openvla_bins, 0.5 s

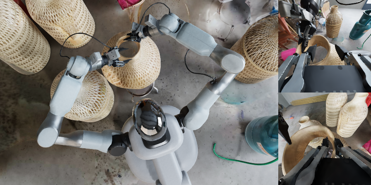R -83 -309 1263, -78 9 62, 12 -95 29, 14. L -56 -208 1196, 77 -29 57, 38 93 -4, 58. Camera 1963, -7 -16 -98

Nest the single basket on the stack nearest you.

128 128 128 128 128 128 0 145 125 147 128 128 128 158
